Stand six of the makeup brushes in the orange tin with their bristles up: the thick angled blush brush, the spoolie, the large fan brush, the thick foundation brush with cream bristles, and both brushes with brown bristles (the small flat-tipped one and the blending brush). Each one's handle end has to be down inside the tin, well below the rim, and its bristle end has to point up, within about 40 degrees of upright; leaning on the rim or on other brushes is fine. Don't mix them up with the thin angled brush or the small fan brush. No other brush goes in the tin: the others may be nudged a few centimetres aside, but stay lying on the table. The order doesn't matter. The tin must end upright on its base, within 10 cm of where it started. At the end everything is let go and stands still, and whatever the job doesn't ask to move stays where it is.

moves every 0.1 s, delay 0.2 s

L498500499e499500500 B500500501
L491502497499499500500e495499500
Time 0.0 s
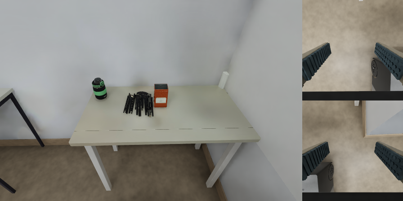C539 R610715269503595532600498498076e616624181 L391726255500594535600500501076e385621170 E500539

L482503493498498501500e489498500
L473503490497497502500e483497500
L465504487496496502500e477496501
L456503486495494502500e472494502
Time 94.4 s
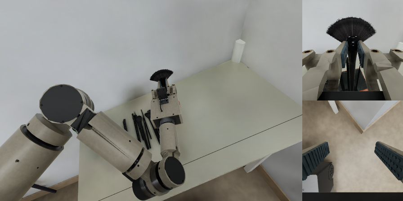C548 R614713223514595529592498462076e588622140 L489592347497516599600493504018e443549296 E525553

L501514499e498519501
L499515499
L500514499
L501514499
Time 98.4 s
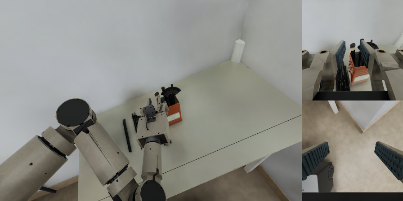C548 R614713223514595529592498462076e588622140 L479598334498528596599490505027e435564300 E525553

L492490495497500499500e499487504
L496494496e501487502
L499497499
hold
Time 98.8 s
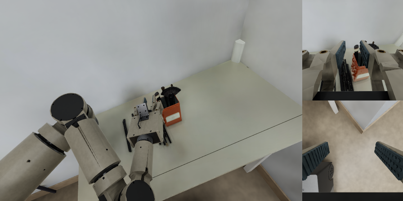C548 R614713223514595529592498462076e588622140 L476594331498532595599489506027e434561302 E525553

hold
hold
L499502502499500501500e500499500
L496509506497499504500e497497503
L492518510494499508500e494494505
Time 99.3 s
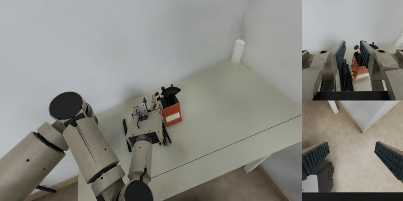C548 R614713223514595529592498462076e588622140 L476594331498533594599490505027e434559302 E525553

L487526514490498511500e490491508
L481533518487497512500e486489511
L475538518484497512500e482487513
L469541516481496512500e479484513
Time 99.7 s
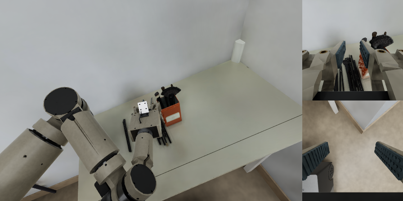C548 R614713223514595529592498462076e588622140 L471604336491544590600504508027e430557305 E525553

L466543512478494510500e477483513
L465542507476493506500e475482512
L468539501475493502500e472481512
L474535495474492497500e472481510
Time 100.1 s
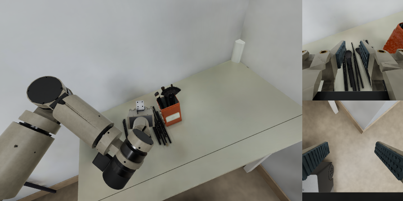C548 R614713223514595529592498462076e588622140 L458623342477567571597523510027e421550310 E525553

L483529492475491492500e471481509
L493521491478491488500e471482507
L503513492480492485500e472483505
L512506496483492482500e473484503
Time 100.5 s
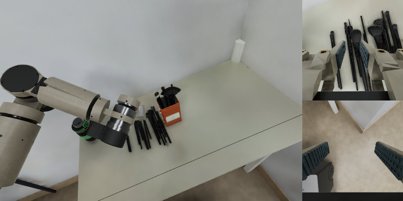C548 R614713223514595529592498462076e588622140 L449638339477590537597520512027e409542314 E525553

L518498501487491481500e475486502
L521492505490492481500e478488501
L521489509493493483500e480490500
L517488511496494486500e484493500
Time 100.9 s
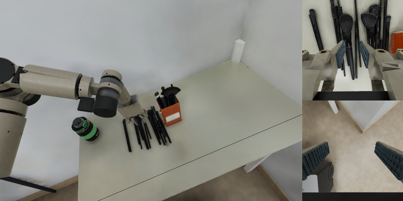C549 R614713223514595529592498462076e588622140 L455640337500599512598497522027e398536316 E525553

L513490509498495489500e487494500
L507494506499497493500e492497500
L502498502e497499500
hold
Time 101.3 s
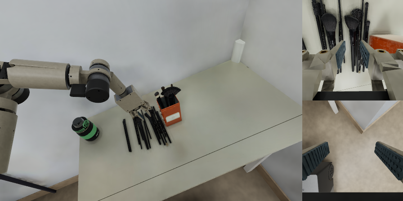C549 R614713223514595529592498462076e588622140 L462635341519598507593480530027e392533316 E525553

hold
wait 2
L500506502500500500492
L501511504500500501492
L501513504500500501495
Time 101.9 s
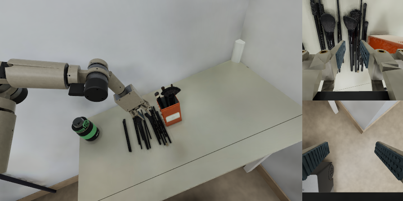C549 R614713223514595529592498462076e588622140 L463635341520598507593479530026e391533316 E525553

L501514503
L500514504
L500514504
L501514503
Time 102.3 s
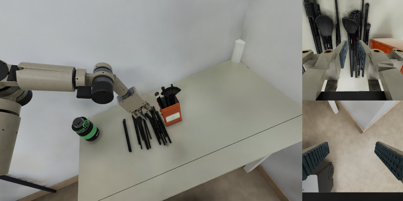C548 R614713223514595529592498462076e588622140 L463641343519598507593479531020e394536316 E525553

L501511502
L500507502
L500505501
L500504500
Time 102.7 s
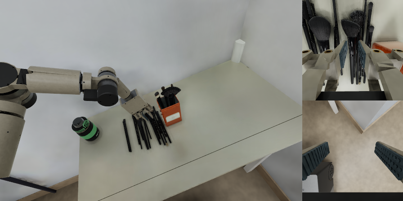C548 R614713223514595529592498462076e588622140 L463646344519598507593479531020e395539317 E525553

L500505500
L500505500
L500505500
L500504500
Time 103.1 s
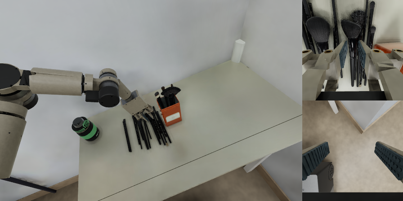C548 R614713223514595529592498462076e588622140 L463647345519598507593479531020e395540317 E525553

L500504500
L500502500500501500479
L500501500500501500479
L500500500500500500488
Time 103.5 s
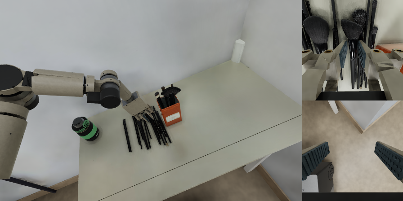C548 R614713223514595529592498462076e588622140 L463649345519598507593479530016e396541317 E525553

L500500500500500500488
L500500500500500500488
L500495500
L500489500
L501486500
L501485500
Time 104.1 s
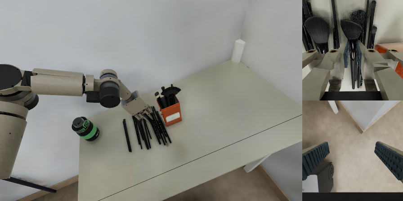C549 R614713223514595529592498462076e588622140 L463647345519598507593480530012e395540317 E525553

L500486500
L500486500
L500486500
L500490500
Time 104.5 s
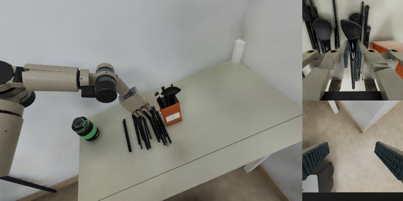C549 R614713223514595529592498462076e588622140 L463641344519598507593480530012e394537317 E525553

L501496500
hold
hold
hold
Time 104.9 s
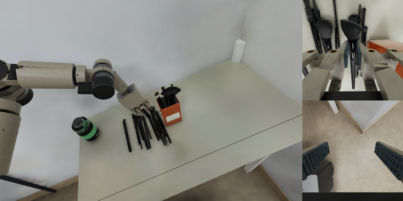C549 R614713223514595529592498462076e588622140 L463638344519598507593479530012e394535316 E525553

L498500499500501501490e501500500
L495500496501502505490e506499499
L490500492504504511490e513497498
L486498492508506515490e519495497
L484492495511508518490e524494496
L485484501515508520490e528494494
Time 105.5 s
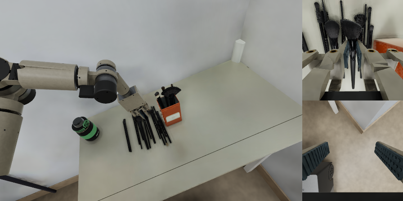C549 R614713223514595529592498462076e588622140 L460638342508599511596490525012e398534315 E525553

L489475508521508520490e532493492
L497464513526509518490e533493489
L507453516530509514490e533493487
L518443515533509509490e533493486
